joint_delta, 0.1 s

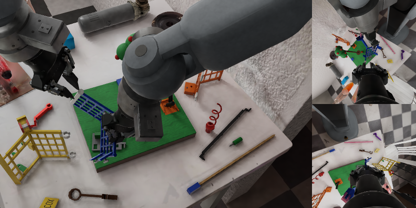R joints 49 83 -92 103 18 -8 -45, 406 96 198, 17 22 -96, 22 94 26, 5. L joints 127 40 -90 -97 -27 -4 68, 489 148 306, 8 -31 -95, -70 66 -27, 21. Camera 66 184 845, 51 -28 -81, -38 -92 8

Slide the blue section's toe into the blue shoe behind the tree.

R491497515495467520481495 L489531520519494476502499
